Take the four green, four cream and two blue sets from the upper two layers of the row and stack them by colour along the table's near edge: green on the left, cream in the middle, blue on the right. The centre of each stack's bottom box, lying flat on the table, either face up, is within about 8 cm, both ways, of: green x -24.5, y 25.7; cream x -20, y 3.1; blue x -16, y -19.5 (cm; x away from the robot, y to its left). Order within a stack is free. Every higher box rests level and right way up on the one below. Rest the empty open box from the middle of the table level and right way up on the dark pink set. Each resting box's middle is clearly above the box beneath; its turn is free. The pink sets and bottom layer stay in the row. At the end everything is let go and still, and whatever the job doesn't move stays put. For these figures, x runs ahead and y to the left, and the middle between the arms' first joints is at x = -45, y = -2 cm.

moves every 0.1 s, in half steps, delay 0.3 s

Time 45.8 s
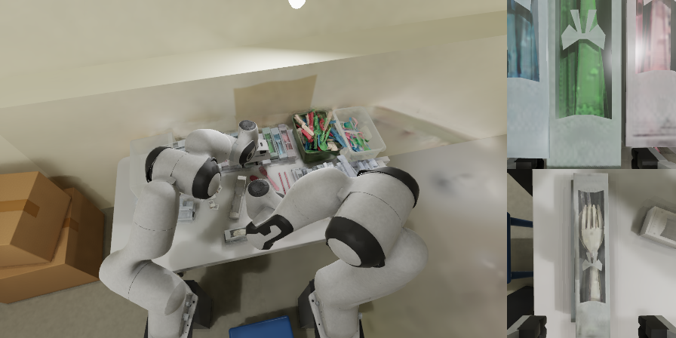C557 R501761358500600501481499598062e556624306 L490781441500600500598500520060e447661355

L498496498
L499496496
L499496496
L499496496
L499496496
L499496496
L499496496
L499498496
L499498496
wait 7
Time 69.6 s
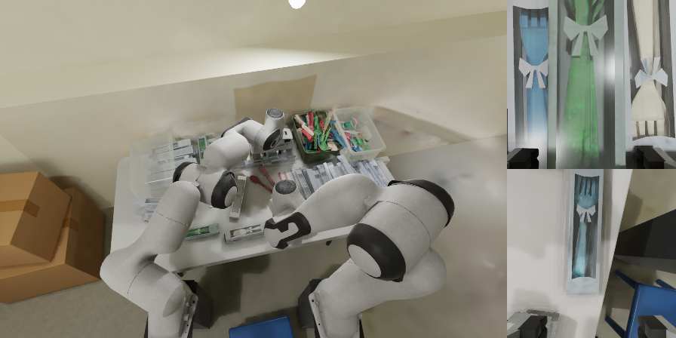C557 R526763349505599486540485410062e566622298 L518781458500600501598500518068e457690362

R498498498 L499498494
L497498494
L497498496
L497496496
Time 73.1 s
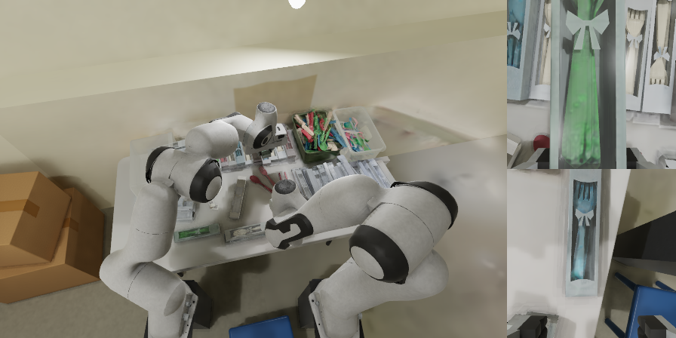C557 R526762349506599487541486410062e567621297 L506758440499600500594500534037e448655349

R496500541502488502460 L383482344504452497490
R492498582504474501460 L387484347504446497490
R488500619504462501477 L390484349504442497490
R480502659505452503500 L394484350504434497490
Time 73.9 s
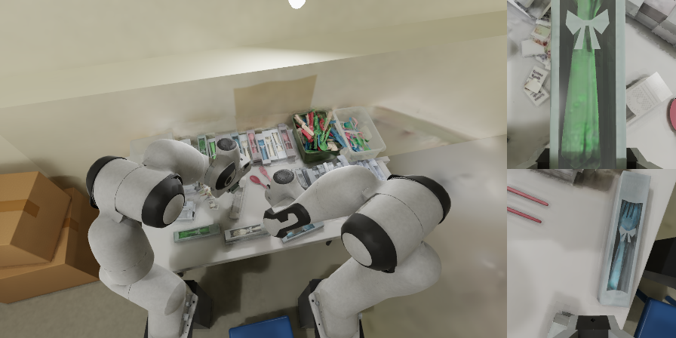C557 R524760364504600493556492418000e564623304 L470759395499600497565503576037e433628321

R444514687500438502500 L450490400508416497490
R431512681501438504500 L459490415508420497490
R420510676499436504500 L462492425506424499490
R400508667497436507500 L473506441506438499490
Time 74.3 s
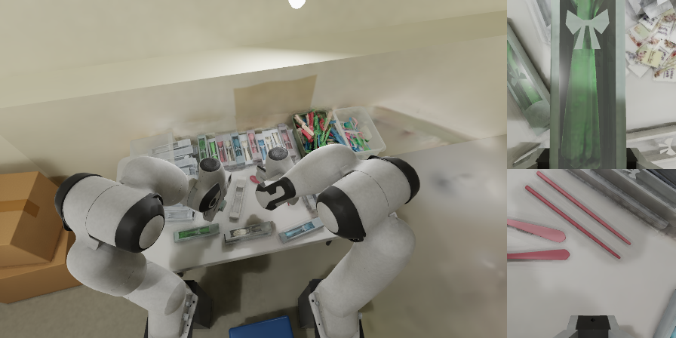C557 R519760392503600499577497436000e556627319 L458760375498600497528503596037e426623307

R387508659497438509500 L479522455506450499490
R371510647496440511500 L488542476506466497490
R359510637496440511500 L497558492506480497490
R348510627494440511500 L503572506504488497490
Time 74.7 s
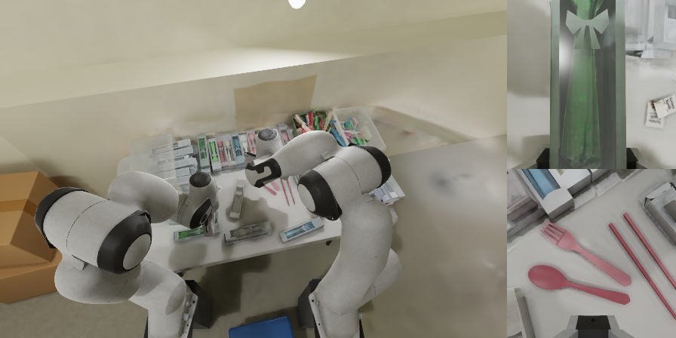C557 R508761416501600502593500463000e549636334 L452762362499600497492503600037e423622299

R343510621494442511500 L510584513500492500490
R346508615496444511500 L512584514
R355508611496448511500 L513576518
R381520597495456509500 L512556524
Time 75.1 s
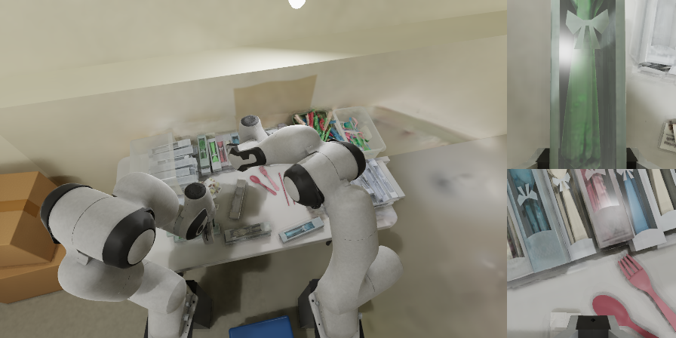C557 R488763434497600502600504492000e542650346 L449768358500600501481499598037e424622302

R404532584497464509500 L514536526
R437538562497474507500 L518522524
R462536542499482504500 L520512523
R480516529499488504500 L519510521
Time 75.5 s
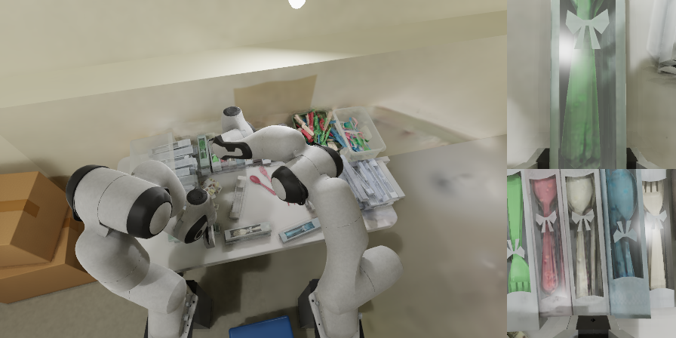C557 R468766446492600499599508515000e535667356 L449776357499600499479501598037e429626315

R489496520498492502500 L517510520
R490478516498492502500 L515510518
R492470511498492502500 L508512511
R493470509498492502500 L503510506
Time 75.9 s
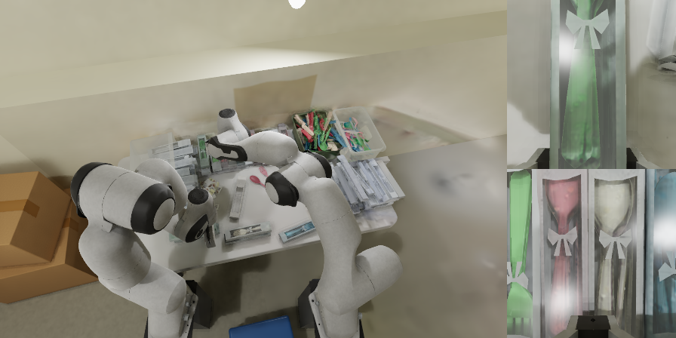C557 R463775451491600498597509521000e531680360 L450777358500600500479500598037e430627318

R493474509498492502500 L500506502
R495480507498494502500
R499488506
R503498504 L500494500
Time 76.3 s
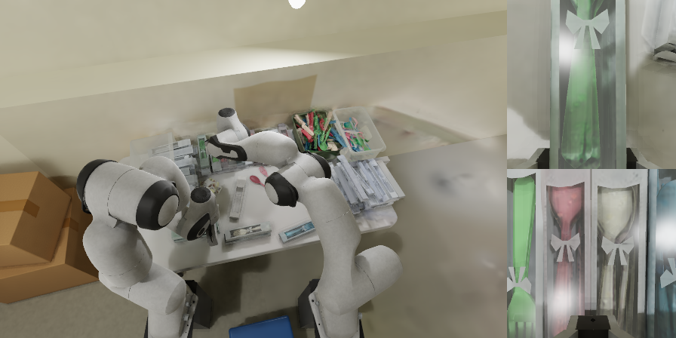C557 R462773452491600498597509523000e531681360 L451778360500600499479500598037e431628320

R504504501 L500494498
R502506502 L500494498
R500504500 L500494498
L500494498
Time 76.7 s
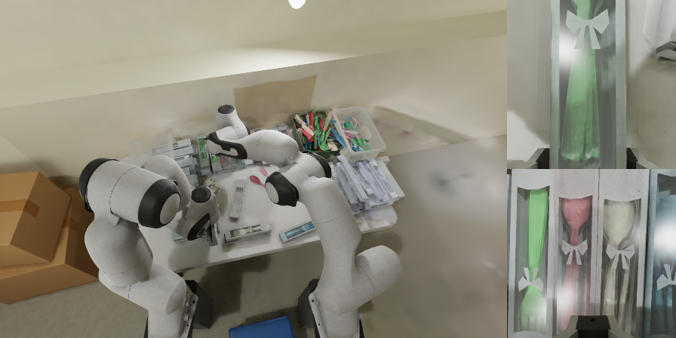C557 R462771453490600498596510525000e532681360 L451779360500600499479501598037e431628321

L500494498
L500494498
L500494498
L500494498
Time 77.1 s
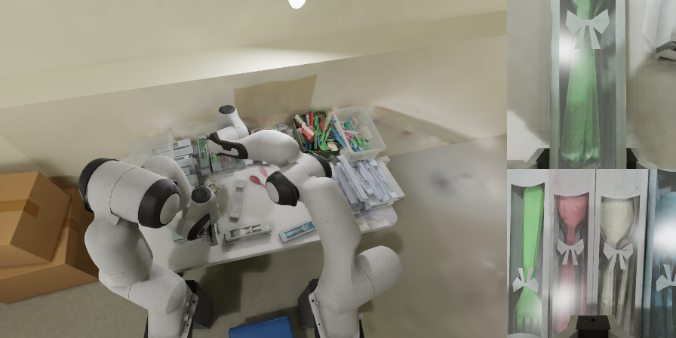C557 R462772453490599497596510525000e532682361 L451779360500600499479501598037e431628321

L500494498
L500494498
L500494498
L499496496
L497498496
L497498494
L497500496
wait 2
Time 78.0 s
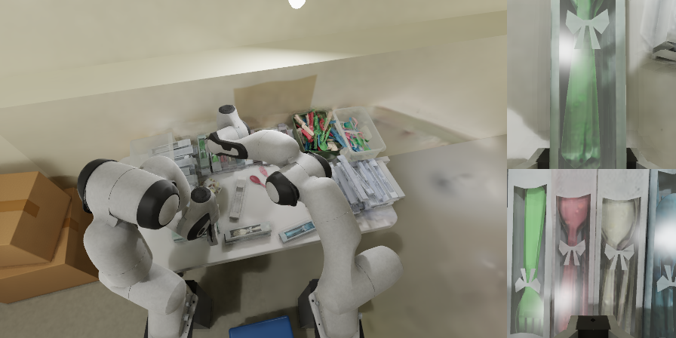C557 R462771453490599497596510525000e532682361 L451778360500600500479500598037e431628320

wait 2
R502510498500504500500
R504524497
R504536497500508500500
R506544497500510500500
R504538499500508500500
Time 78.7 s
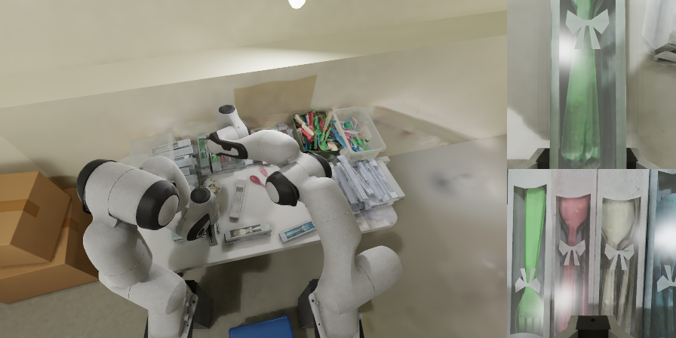C557 R462772453490599497596510525000e532682361 L451778360500600500479500598037e431628320

R504528499500506500500
R502514502
R504514499
R504514499
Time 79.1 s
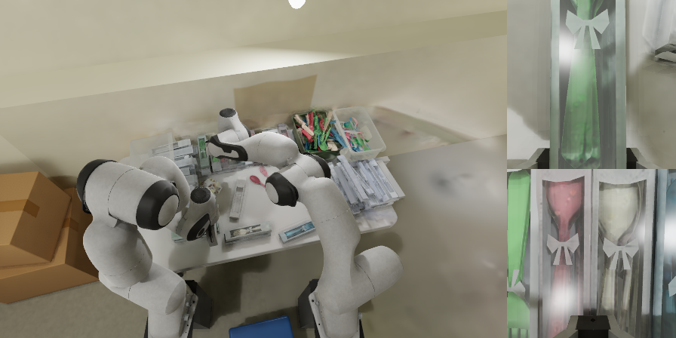C557 R462776453490599497597511523000e532684361 L451778360500600500479500598037e431628320

R504514499
R504514499
R504512499
R509512493
R514510484
R517508477
R518504471
R521502464
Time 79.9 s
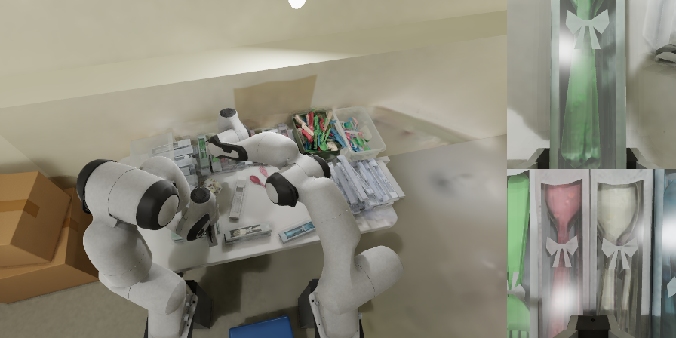C557 R462776453490599497597511522000e532683361 L451778359500600500479500598037e431628320

R522502460
R522500456
R521498454
R518498461
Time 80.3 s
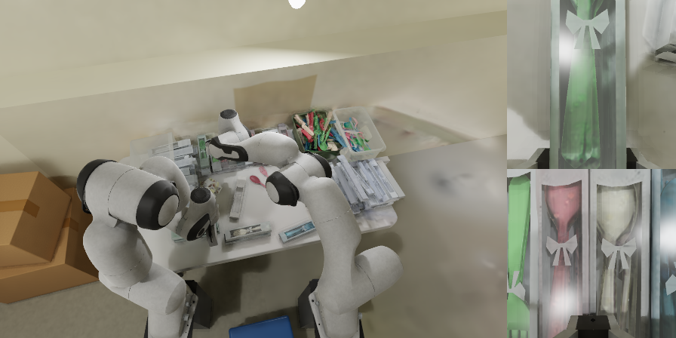C557 R463776452489599500597511522000e532681361 L451778360500600500479500598037e431628320

R517498467
R514498474
R513496478
R513496480
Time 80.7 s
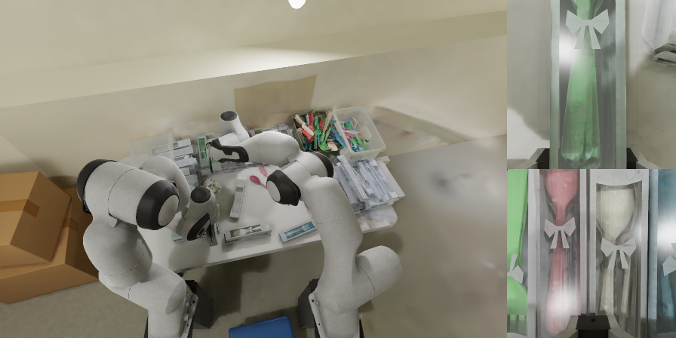C557 R464776449490599499597510522000e533678360 L451778360500600500479500598037e431628320

R500500500500500500500
R500500500
hold
hold
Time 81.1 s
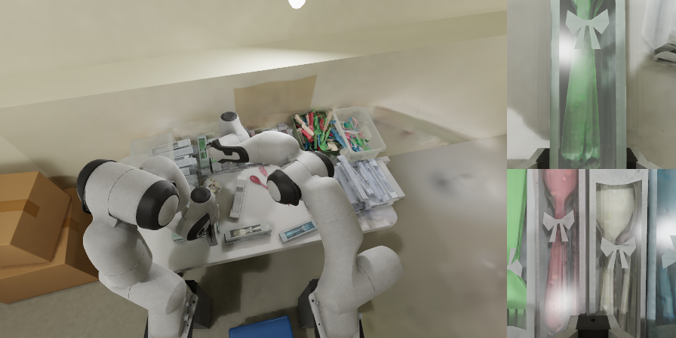C557 R464776448490599499597510522000e533677360 L451778360500600500479500598037e431628320

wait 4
R500482500 L500506500
R500464500498500500500 L500510500
R511458478499500496500 L500512500
R522452456498500490500 L500514500
R534458432498500486540 L500514500500502500525
R543464412500500484540 L500514500500502500525
R545470412502500484540 L500514500500502500524
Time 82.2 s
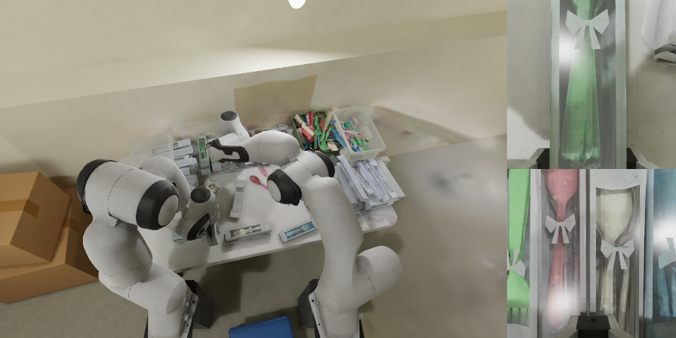C557 R464774448490600499597510522000e533675359 L451778360500600500479500598037e431628320

R544474418503500483530 L500514500500502500506
R535492440504500487515 L502494500
R524508462503500491505 L502474500
R517526479 L502442500
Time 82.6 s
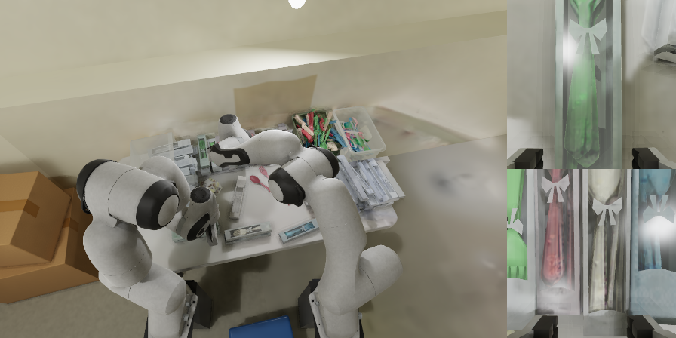C557 R468772439496600498598505521051e533667355 L451778360500600500479500598062e431628320

R513538490 L502412500
R505536505 L498400500
R497532519 L496398499
R490520530 L493424493
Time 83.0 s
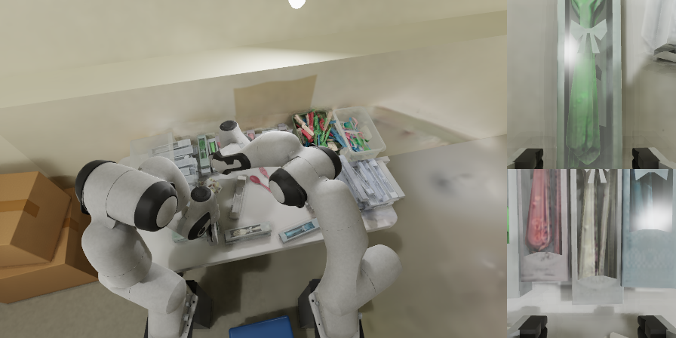C557 R471775434499600498598501521062e533663353 L451777360499600498479502598062e430627317

R486506541 L490454485
R485498537 L491478481
R490496526 L493492481
R492494515 L495494483
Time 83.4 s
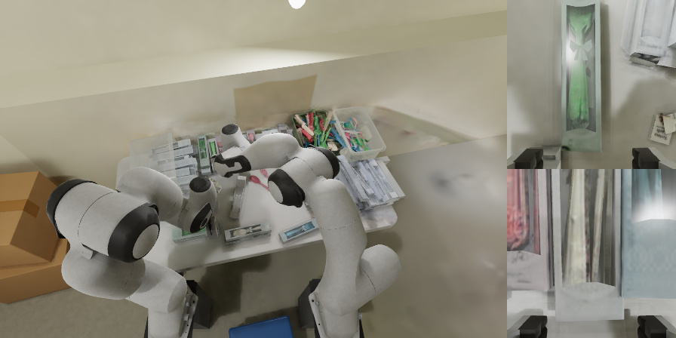C557 R472780435499600499598501520062e533666354 L452764362499600499480500598062e425622303

R496494511 L496492486
R497494509 L496492488
R497492507 L495490493
R497494507 L495492497
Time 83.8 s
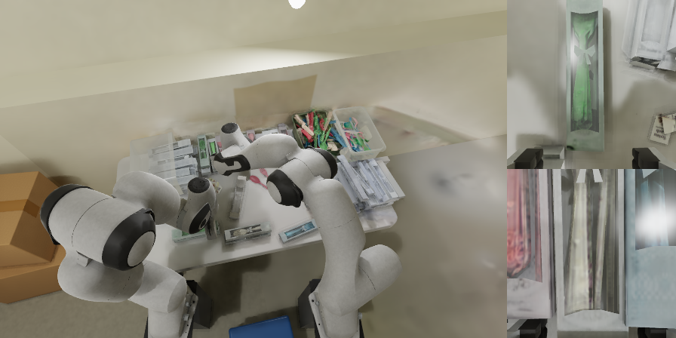C557 R471780437498600500598502520062e532668355 L451764361499600499480501598062e424622300

R494496503 L496494499
R496500501
R496502499
hold
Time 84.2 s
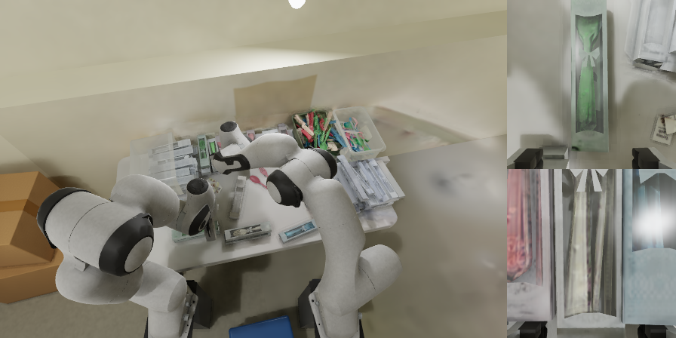C557 R471779438500600500598500521062e532669355 L451763360500600500480500598062e424622298

hold
hold
hold
hold
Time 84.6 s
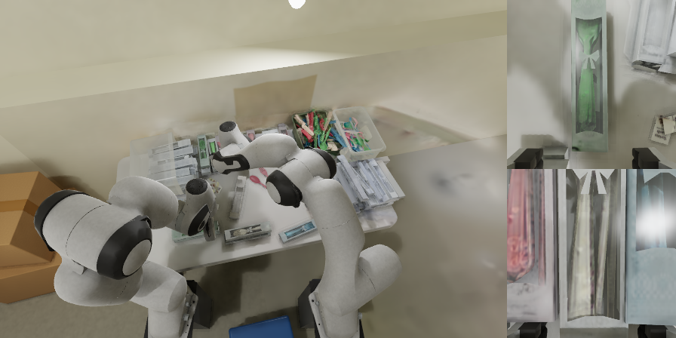C557 R471780439501600500598499521062e532669356 L451763360500600500480500598062e423621296

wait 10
R502498500500500500460 L491496518500506500500
R502498500500500500460 L479488532498514500500
R502498500500500500460 L455472564498526498500
R502498500500500500463 L433458593498536498500
R500498500500500500463 L416444622498548500500
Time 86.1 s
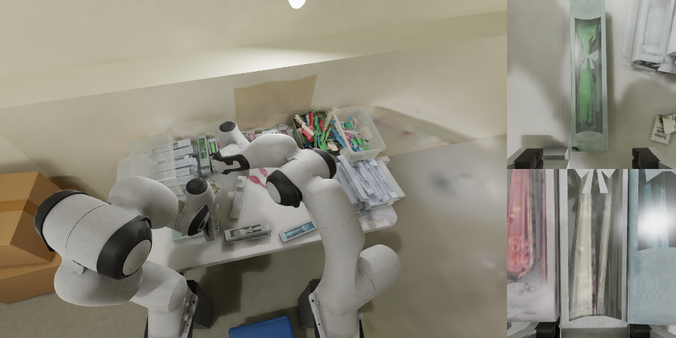C557 R470780439500600499598500521038e532669356 L450762360500600500483500599062e423621297

R500498498500500500463 L406436636498556500500
R501480496 L403436647496564503500
R503462491 L406440652497568505500
R509426478500498500490 L415450659497572507500
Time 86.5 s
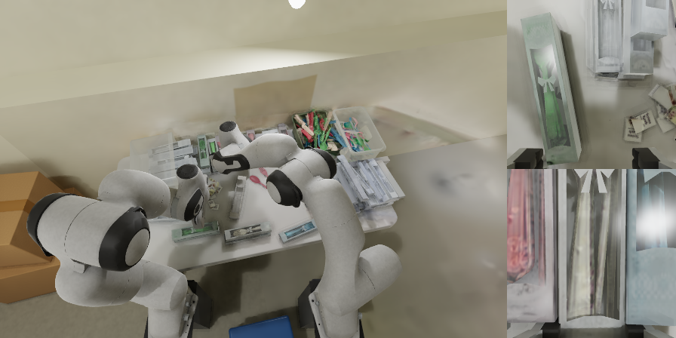C557 R471780439500600499598500521038e532669356 L442757372501600498502502600062e421621298

R515398463500494500490 L422460666495574509500
R540408417500478498490 L436472674494578511500
R566430374500460498490 L447482680494582511500
R587462341498446498490 L474498684494584513500
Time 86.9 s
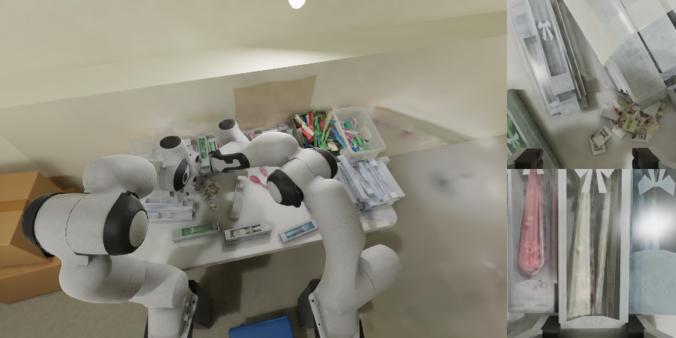C557 R470775439500600500598500522038e533666354 L429746393502600498536501593062e419622303

R600484325498440500490 L496510685494586513500
R606494322500432500490 L526526680496586513500
R609496325502428502490 L548536679496586513500
R604492334502422502490 L553558660498576512500
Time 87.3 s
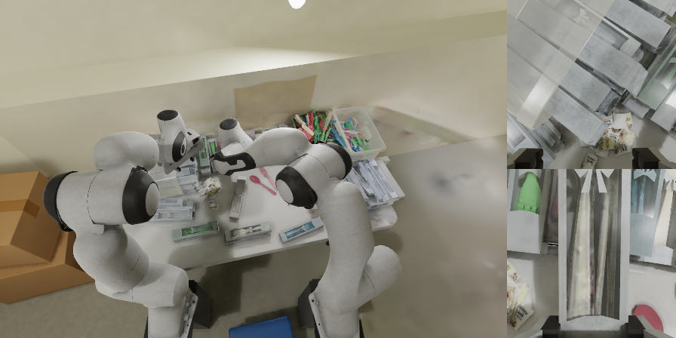C557 R475765425501600499592500538038e539652347 L423741418499600497572503569062e420626319

R601488341502418502490 L547574645498568512500
R595486354502416502490 L524588602500544510500
R591486367502416502490 L504594566500526510500
R586486377505418503490 L490574540501512508500
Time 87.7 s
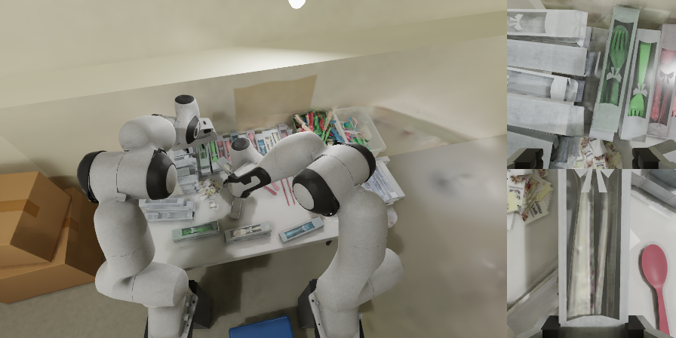C557 R487765401501600498572500569038e547638336 L431747441494600497594506533062e424637338

R582486386505418503490 L486552528505506507500
R577486393503420504490 L487520522507504507500
R573486398503424504490 L489498520507504507500
R565492409503434504490 L491488520507504507500
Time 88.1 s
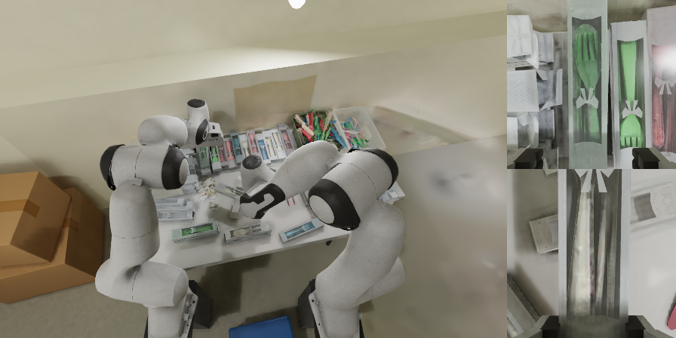C557 R499765379502600499530501595038e553629323 L435763449492600495598508519062e427648350

R558498420503442504490 L491484520507504505500
R546520444503460504490 L491486518507502505500
R535540462503474506490 L490488516505502505500
R524548482501486506490 L492490511505502505500
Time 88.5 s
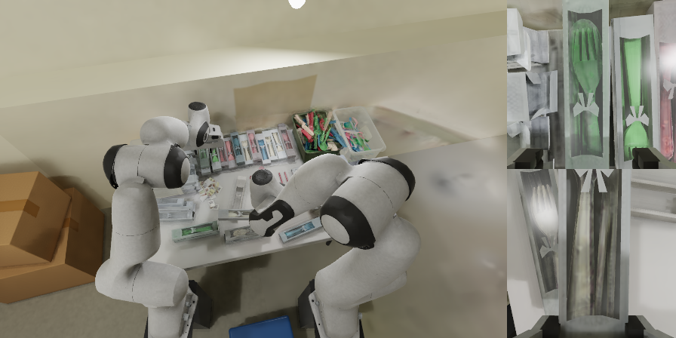C557 R507764365502600499492501600038e556625314 L434765449492600496598509519062e427649352

R517552493501492504490 L495494507
R510542502 L498496502
R507532503497504505490
R500522502497504505490
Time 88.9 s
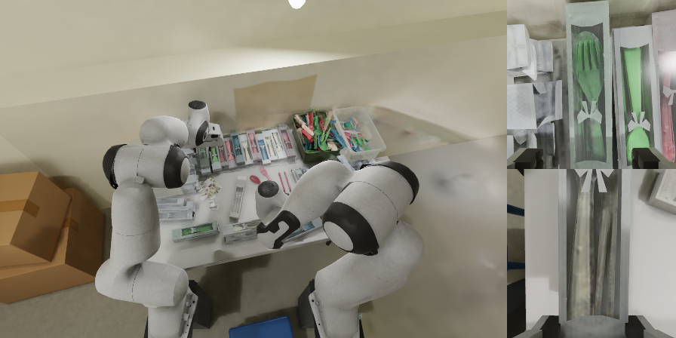C557 R510768360502600501479499598038e556625312 L433763451490599498598510517062e427649352

R497512505
R497508507
R497508507
R499508506
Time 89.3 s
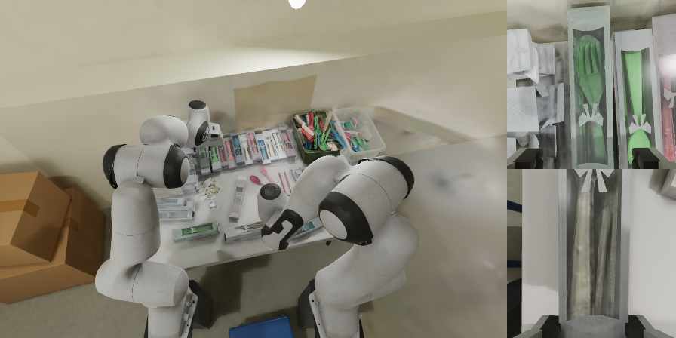C557 R511771359502600500479500598038e556626317 L433763451489599498598511517062e427649352

R499508504
R498506500
R498504500
hold
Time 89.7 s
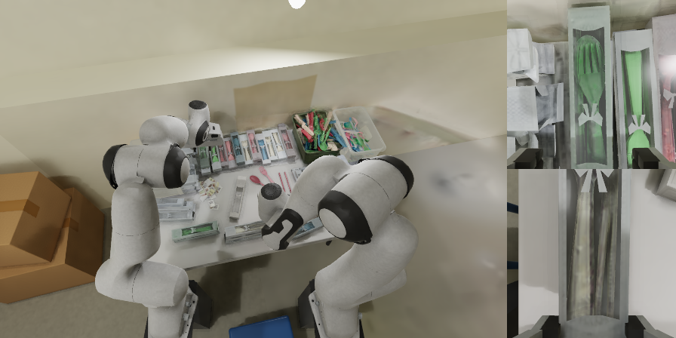C557 R511772360501600500480500598038e556627317 L433763451489599498598511518062e427649352

hold
hold
hold
R500500500 L500512498500498500500
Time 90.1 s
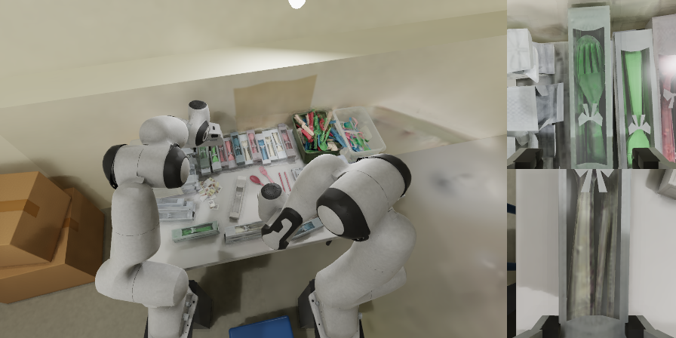C557 R511773360500600500480500598038e555627319 L433763451489599498598511518062e427649352

R500504500 L502524498500494500500
R500506500 L502538498
R500508500 L502548500
R500508498500500500525 L501558504
R500506498500500500525 L501562506
R500504498500500500524 L501558506
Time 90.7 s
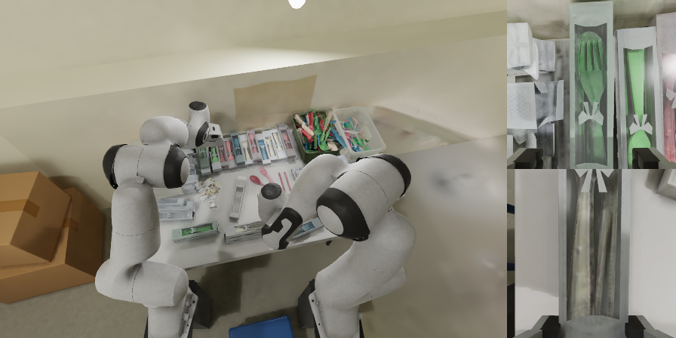C557 R511773360500600500480500598038e555627319 L433765451490599498597511520062e427650352

R500504500502500500505 L501552508
R500482500 L500536510
R500464498 L500524510
R502432498 L500516512
